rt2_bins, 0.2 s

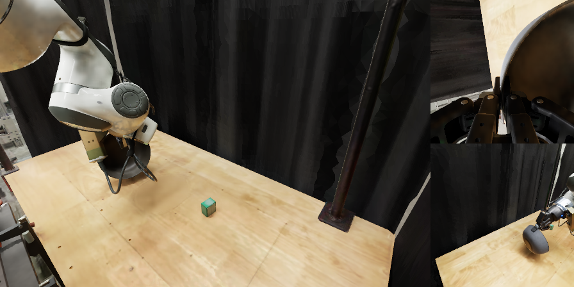R 515 187 179, 15 84 -52, -9 -52 -85, 5. Camera 296 -504 489, 61 63 -49, 71 -70 -2

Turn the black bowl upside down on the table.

0 126 113 129 156 122 128 254
